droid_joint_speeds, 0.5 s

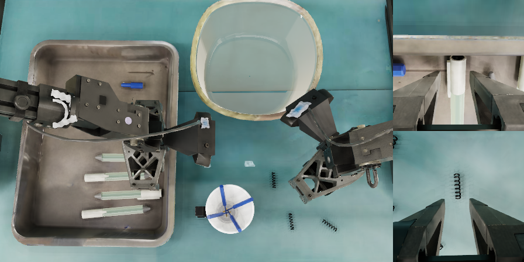R joints 7 -7 51 -1 47 63, -30 -230 49, 0 0 -100, 57 -82 0, 23. L joints 1 18 21 1 49 1, 8 82 23, 0 -2 -100, -100 1 0, 26. Camera -157 -4 812, 26 0 -97, 1 -100 0

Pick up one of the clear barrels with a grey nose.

[0.00, 0.00, 0.00, 0.00, 0.00, 0.00, 0.67, 0.00, 0.03, 0.01, 0.00, -0.04, 0.00, 0.62]
